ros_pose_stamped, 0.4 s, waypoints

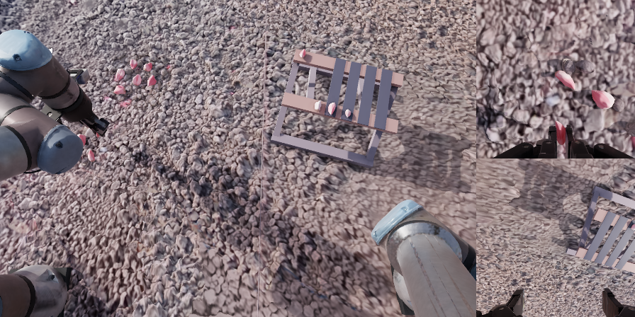R 380 -539 418, 47 2 -88, -2 100 1, 87. L 417 356 66, 0 0 -100, 48 88 0, 12. Camera 66 -5 764, 34 -2 -94, -3 -100 1
right_pose: {position: {x: 0.3801, y: -0.5388, z: 0.4184}, orientation: {x: -0.006, y: 0.970, z: 0.009, w: 0.244}}
right_gripper: {position: 0.0875}
left_pose: {position: {x: 0.4174, y: 0.3558, z: 0.0658}, orientation: {x: -0.248, y: -0.969, z: 0.001, w: 0.002}}
left_gripper: {position: 0.0122}

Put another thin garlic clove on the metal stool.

right_gripper: {position: 0.0876}
left_pose: {position: {x: 0.4800, y: 0.2230, z: 0.1055}, orientation: {x: -0.247, y: -0.969, z: 0.002, w: 0.002}}
left_gripper: {position: 0.0000}
